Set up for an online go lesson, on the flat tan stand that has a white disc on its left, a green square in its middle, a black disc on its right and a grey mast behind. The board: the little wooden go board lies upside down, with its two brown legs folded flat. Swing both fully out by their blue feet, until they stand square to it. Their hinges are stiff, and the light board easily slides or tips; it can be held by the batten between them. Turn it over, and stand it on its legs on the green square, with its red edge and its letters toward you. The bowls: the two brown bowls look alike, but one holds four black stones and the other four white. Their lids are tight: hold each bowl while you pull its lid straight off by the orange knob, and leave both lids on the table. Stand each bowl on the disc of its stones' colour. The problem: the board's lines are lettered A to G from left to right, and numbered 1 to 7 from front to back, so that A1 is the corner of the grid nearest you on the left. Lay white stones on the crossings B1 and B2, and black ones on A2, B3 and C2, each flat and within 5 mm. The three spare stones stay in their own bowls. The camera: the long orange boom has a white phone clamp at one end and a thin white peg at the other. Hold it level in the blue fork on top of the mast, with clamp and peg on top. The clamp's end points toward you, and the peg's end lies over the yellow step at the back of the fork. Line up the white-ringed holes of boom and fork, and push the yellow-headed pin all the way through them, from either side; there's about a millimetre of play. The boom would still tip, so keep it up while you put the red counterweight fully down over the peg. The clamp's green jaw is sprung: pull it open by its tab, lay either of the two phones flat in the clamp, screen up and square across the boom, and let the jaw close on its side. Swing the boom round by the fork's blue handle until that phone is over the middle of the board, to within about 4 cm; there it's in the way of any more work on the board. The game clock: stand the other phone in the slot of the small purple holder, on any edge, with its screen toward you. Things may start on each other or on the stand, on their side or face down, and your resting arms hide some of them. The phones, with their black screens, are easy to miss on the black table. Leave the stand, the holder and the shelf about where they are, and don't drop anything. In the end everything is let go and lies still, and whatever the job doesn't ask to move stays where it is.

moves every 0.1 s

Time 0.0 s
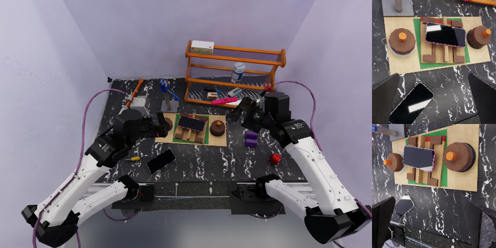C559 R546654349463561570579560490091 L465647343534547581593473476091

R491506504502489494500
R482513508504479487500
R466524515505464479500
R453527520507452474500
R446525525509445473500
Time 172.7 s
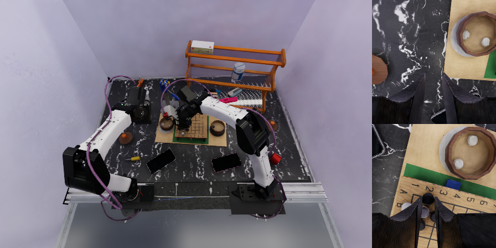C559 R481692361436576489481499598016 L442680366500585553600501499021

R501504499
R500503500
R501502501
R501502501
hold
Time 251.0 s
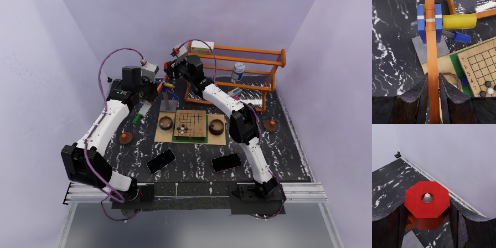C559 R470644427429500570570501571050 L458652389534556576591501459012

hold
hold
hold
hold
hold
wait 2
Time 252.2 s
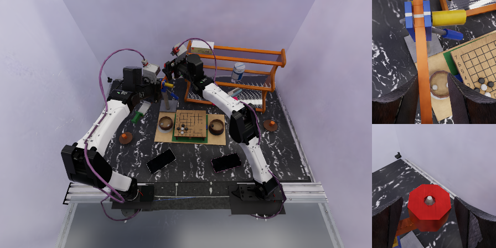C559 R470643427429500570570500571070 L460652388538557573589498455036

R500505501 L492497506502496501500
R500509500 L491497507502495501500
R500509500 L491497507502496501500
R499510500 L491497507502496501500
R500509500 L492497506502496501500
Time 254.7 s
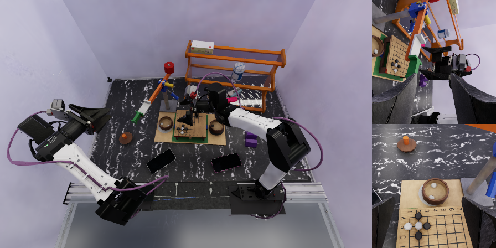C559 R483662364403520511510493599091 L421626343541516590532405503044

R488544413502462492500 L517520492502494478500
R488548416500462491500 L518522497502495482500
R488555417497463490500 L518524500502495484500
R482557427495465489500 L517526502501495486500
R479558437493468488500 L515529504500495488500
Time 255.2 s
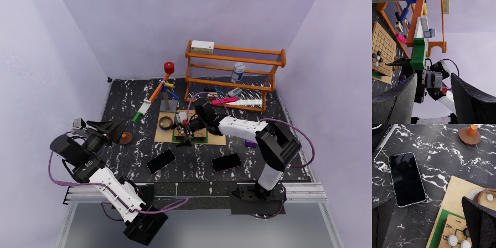C559 R475680338409530472468492594091 L431638339539507592509400504044

R476545452494472490500 L511524503500496492500
R475528463496476493500 L510520502501497495500
R480514472496481496500 L503511503501497498500
R484507476496486497500 L500507503
R493503480495490497500 L496503504501497501500
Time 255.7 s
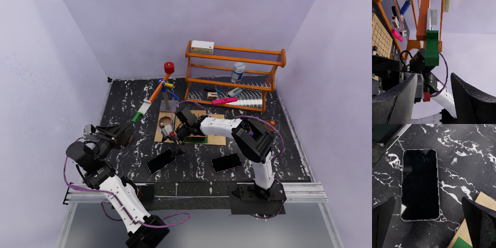C559 R465693330420537453448495585091 L435643339539505592501400505044

R499500482494493498500 L496503503501498502500
R501496484494494498500 L497504503
R502495486494495499500 L498504502
R502495486494495499500 L498504502
R501495486494496499500 L498504502
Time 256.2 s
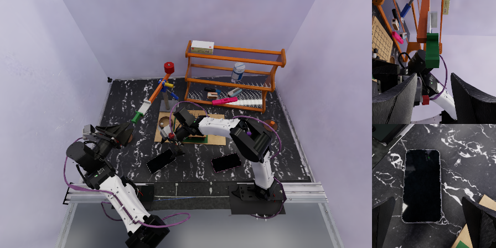C559 R465693329421537451446496584091 L434644339537505593501400505044

R501496487494496499500 L499502501
R501497490496497499500
R501498494497498499500
R501500498
hold
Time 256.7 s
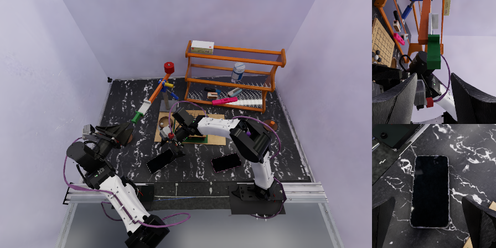C559 R465692326423535446443500582091 L434644340537505593503400504044

hold
hold
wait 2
R496511503502501502500
R492522505503502503500
R491533503502502502500
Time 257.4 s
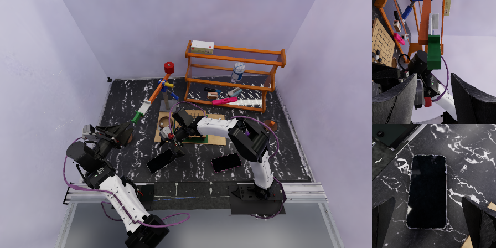C559 R464694327423534447443498582091 L434644340537505593503400504044

R494541499
R499539495499502498500
R501534494499502497500
R502521497499502498500
R501513499500502498500
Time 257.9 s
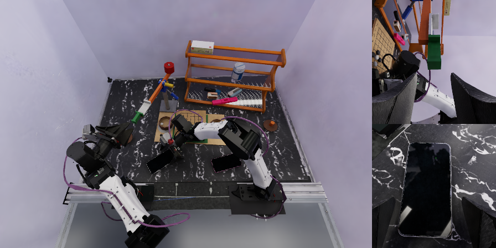C559 R463705325423534446442498581091 L434644340537505593503400504044

R502508500500503498500
R503507499500503498500
R503507499499503498500
R504508499499503497500
R503506499500502497500
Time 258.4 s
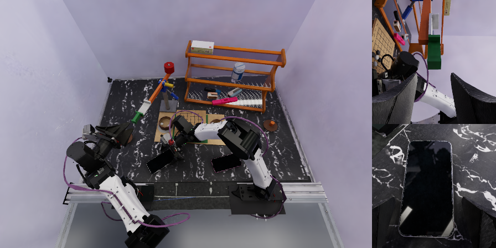C559 R463706325423534446443499582091 L434644340537505593503400504044

R501504501
hold
hold
R501500500500500500460
R501500500500500500460
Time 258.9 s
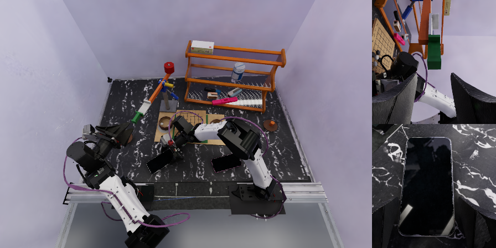C559 R463707325423536448444499583077 L434644340537505593503400504044

R501499500500500500460
R501499500500500500460
R501499500500500500460
R501499500500500500460
R501484500
R501469499
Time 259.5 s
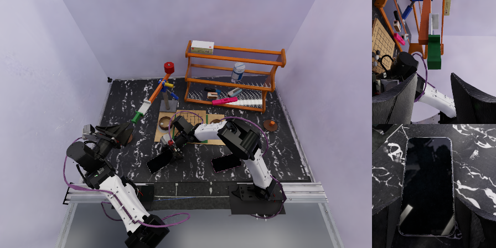C559 R463707325423536448444499583073 L434644340537505593503400504044

R501459499
R500451500
R496454502501499504490
R493461504502499505490
R493469504502499505490
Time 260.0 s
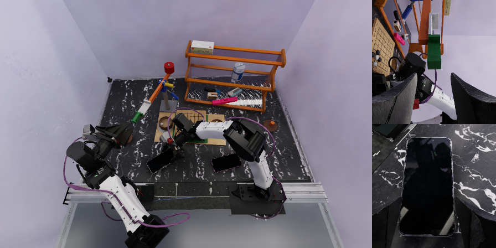C559 R465701324424538447444504583073 L434644340537505593503400504044

R493473504502499505490
R492473505502499505490
R492473505503499506490
R492474505503499506490
R495479503502499505490
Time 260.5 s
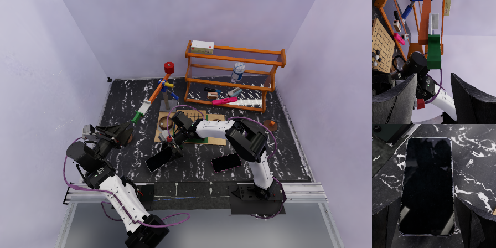C559 R464697325423537448444501583073 L434644340537505593503400504044

R497488501501499503490
R500497499
R502503497
R502504497
R501504498
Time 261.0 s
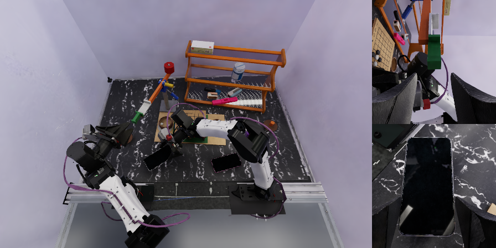C559 R463694326422536448444499583073 L434644340537505593503400504044

R501504498
R501504499
R501504499
R501504499
R501505500
R501505500
R508493502499505499490
R515481504498510499490
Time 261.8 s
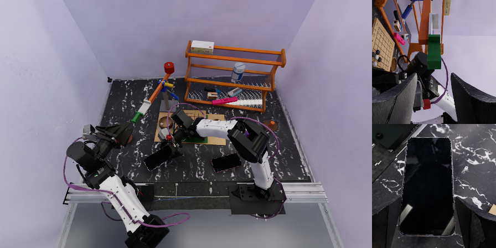C559 R464694325423536448444501583073 L434644340537505593503400504044

R527460507498519500490
R532436513500526501490
R532421524501534501490
R530419531500539500490
R529430535496542496490
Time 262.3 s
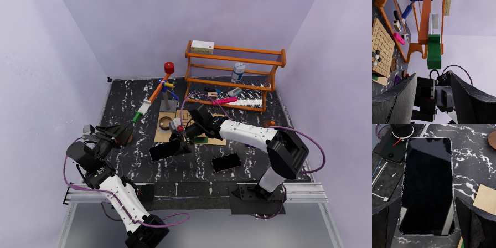C559 R476669326411533469468502595073 L434644340537505593503400504044

R531443537492545492490
R528448541491545491490
R525444544491545492490
R515432548496543496490
R510424549499542498490
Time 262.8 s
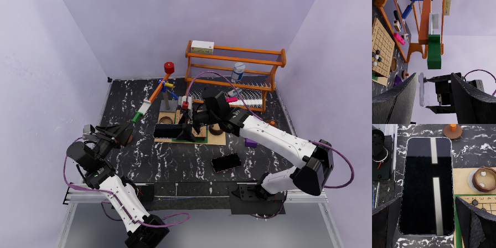C559 R484649335408538502506510599073 L434644340537505593503400504044

R495434546501535500490
R482447545501529501490
R464474539500520500490
R453497536499514498490
R451508533499511498490
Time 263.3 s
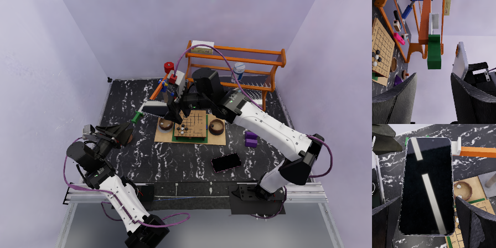C559 R474630347411537525530510595073 L434644340537505593503400504044

R451504531501509499490
R452496529503509501490
R452490528504508503490
R459489525504507504490
R466490523504507504490
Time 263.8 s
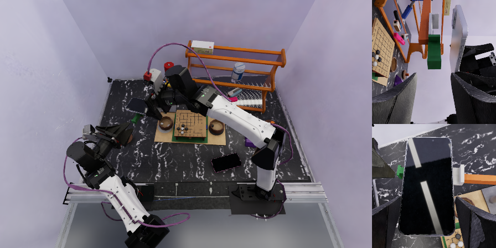C559 R456633354411539525531510595073 L434644340537505593503400504044

R479491519503507503490
R489490515503507503490
R495489511504507503490
R496488510504507503490
R496488510504507503490
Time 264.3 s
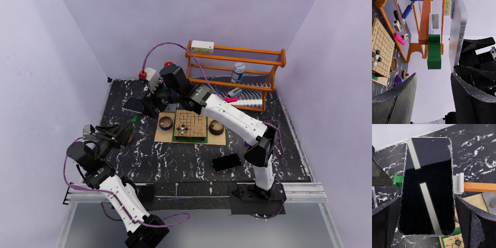C559 R453634356412539525532510594073 L434644340537505593503400504044

R496488510504507503490
R496489510504506503490
R497493509503505503490
R497496508502504502490
R497498506501502502490
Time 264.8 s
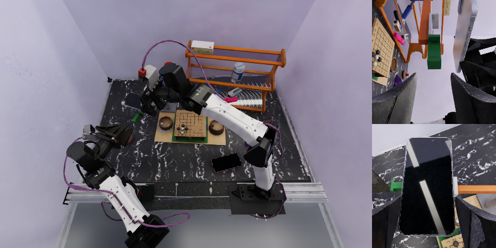C559 R452631358413537532537508593073 L434644340537505593503400504044

R497499503
R498498501
R499497500
R500497499
R500498499
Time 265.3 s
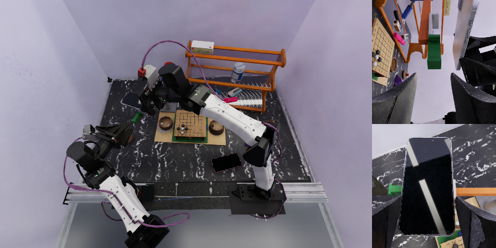C559 R452631359413536532537508592073 L434644340537505593503400504044

R501499499
R501499498
hold
R501499498
hold
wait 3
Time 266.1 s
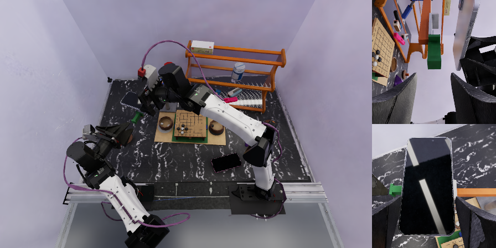C559 R451631358412536532537508593073 L434644340537505593503400504044

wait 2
L500498512501496500500
L501497524502492501500
L506497530502493501500
L506497532502493501500
L502500528501493501500
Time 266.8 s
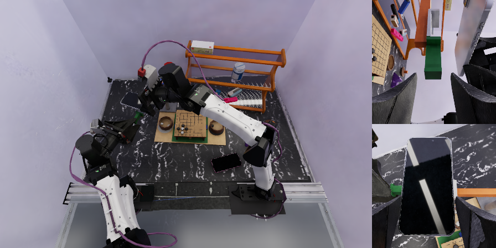C559 R451631358412536532537508593073 L440644344541506591502400505044

L502501523501495501500
L498498516503495502500
L495495510504495502500
L493493506505495502500
L494493504505496502500
